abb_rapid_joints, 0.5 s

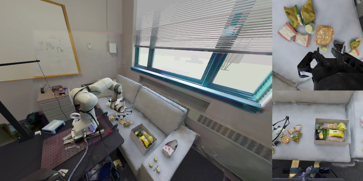R joints 18 78 2 -101 -2 178 -32, 460 184 42, -4 2 -100, -78 62 5, 54. Camera -73 -677 1075, 62 64 -45, 74 -67 6
MoveAbsJ [18.2,77.8,1.6,-100.7,-2.2,177.7,-31.7], vmax, fine, tool0;
g_MoveTo 53.6;

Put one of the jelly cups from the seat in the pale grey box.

MoveAbsJ [18.1,82.1,1.8,-95.5,-2.3,177.3,-31.8], vmax, fine, tool0;
g_MoveTo 54.3;
